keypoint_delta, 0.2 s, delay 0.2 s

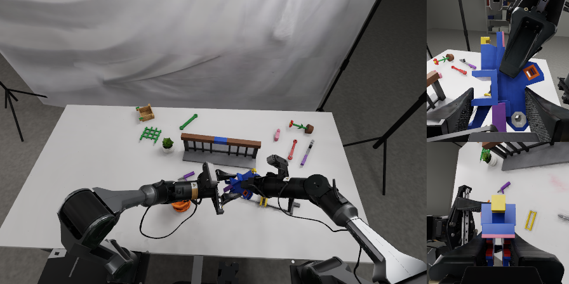R 106 693 317, -72 61 33, 67 73 12, 23. L 68 712 322, 95 26 20, 21 -1 -98, 61. Camera 910, 0 82 57, 100 0 0

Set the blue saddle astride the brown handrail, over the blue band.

R499502499510511500490490496 L500500500497501511502501489
